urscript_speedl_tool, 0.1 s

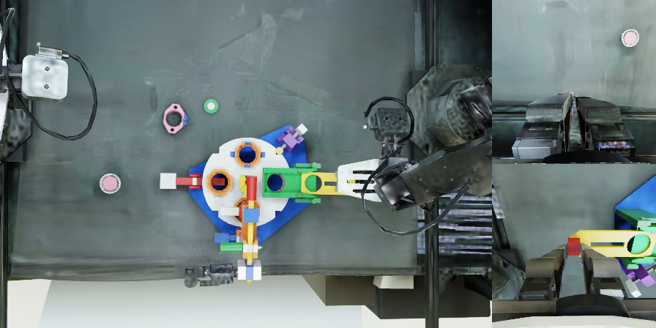R 256 747 -12, 2 100 1, -100 2 3, 16. L -289 611 114, 8 100 0, 1 0 -100, 0. Camera 852, 6 100 3, 100 -6 0

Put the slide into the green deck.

speedl(in_tool([0.005, 0.014, 0.000, 0.00, 0.00, 0.00]), a=5) # right
rq_move(255) # right
speedl(in_tool([0.000, 0.000, 0.000, 0.00, 0.00, 0.00]), a=5) # left
rq_move(255) # left
